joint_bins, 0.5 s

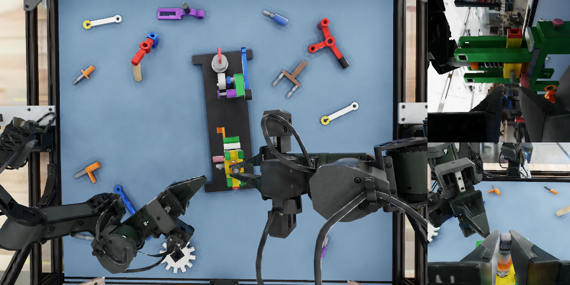R joints 9 83 60 -8 5 5, -53 -23 240, -4 87 -49, 100 5 0, 9. L joints -34 118 44 74 -71 91, -85 48 150, 59 -81 1, 0 0 -100, 16. Camera 4 2 697, -2 3 -100, 0 -100 -3

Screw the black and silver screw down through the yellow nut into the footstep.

159 146 150 103 214 185 0 128 128 128 128 128 128 48
